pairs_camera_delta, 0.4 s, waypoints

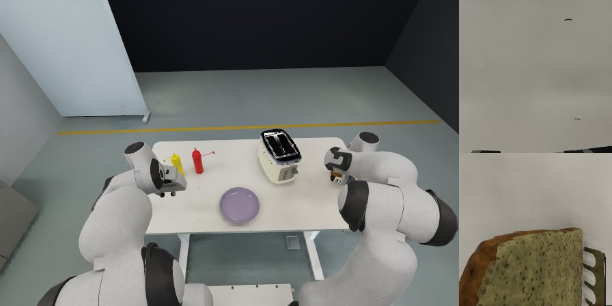R 571 97 1062, 12 56 82, 44 -77 46, 78. L -262 174 911, 19 68 71, 98 -12 -15, 35. Camera 961, -2 -68 -74

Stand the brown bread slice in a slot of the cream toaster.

R: position x=+21 y=-41 z=+6 rotation rx=+0.6 ry=-1.5 rz=+0.0 grip=-1 | L: position x=-88 y=-1 z=-63 rotation rx=-0.1 ry=-10.1 rz=-1.1 grip=+1
